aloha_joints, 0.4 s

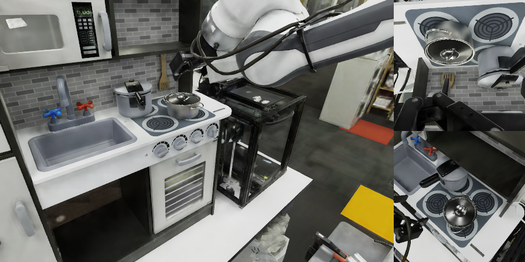R joints 8 -17 3 -131 -24 153 34, 601 105 176, 68 -7 -73, 11 99 0, 88. Camera 87 522 377, 65 -58 -49, -65 -76 4
[0.143, -0.303, 0.054, -2.283, -0.411, 2.677, 0.592, 1.00]

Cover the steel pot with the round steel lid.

[0.150, -0.311, 0.047, -2.285, -0.404, 2.665, 0.584, 1.00]
